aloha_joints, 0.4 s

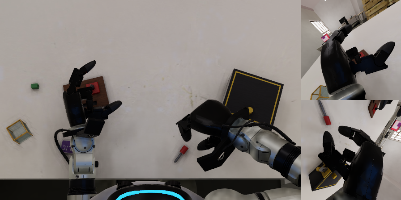R joints -40 -90 76 -32 0 -4 -1, 188 -116 61, -24 18 -95, 59 81 0, 23, tips 5 70 130, 4 101 126, -40 44 61. L joints 11 -2 -1 -8 17 -10 14, 320 94 114, 58 -81 -1, -71 -50 -49, 94, tips -11 -29 130, -12 -142 133, -41 -42 56. Camera 0 -15 874, 34 0 -94, -2 -100 -1
[0.190, -0.036, -0.020, -0.143, 0.288, -0.179, 0.251, 1.00, -0.011, -0.029, 0.130, -0.012, -0.142, 0.133, -0.041, -0.042, 0.056, -0.698, -1.570, 1.334, -0.558, -0.008, -0.078, -0.020, 0.25, 0.005, 0.070, 0.130, 0.004, 0.101, 0.126, -0.040, 0.044, 0.061]

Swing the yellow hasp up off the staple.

[0.190, -0.036, -0.020, -0.143, 0.288, -0.179, 0.251, 1.00, -0.011, -0.029, 0.130, -0.012, -0.142, 0.133, -0.041, -0.042, 0.056, -0.718, -1.829, 1.293, -0.754, -0.212, -0.034, -0.109, 0.42, 0.004, 0.066, 0.131, 0.003, 0.104, 0.127, -0.040, 0.044, 0.061]
